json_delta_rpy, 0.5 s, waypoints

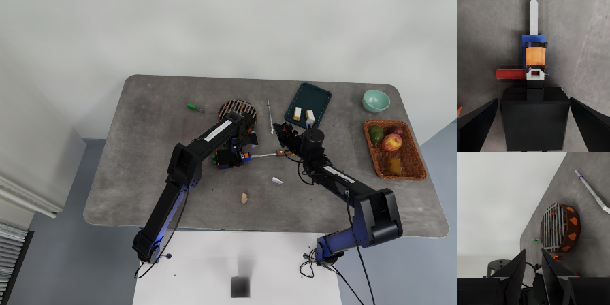R 429 -139 191, 81 51 -28, -9 -36 -93, 18. L 387 16 32, 0 -1 -100, -99 -14 0, 86. Camera -126 47 979, 49 -1 -87, 1 -100 2

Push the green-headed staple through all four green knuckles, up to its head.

{"right": {"position": {"x": 0.0, "y": 0.0, "z": 0.2}}, "left": {"position": {"x": 17.0, "y": -0.2, "z": 41.0}, "rotation": {"roll": -3.9, "pitch": -0.5, "yaw": 2.2}, "grip": 1.00}}
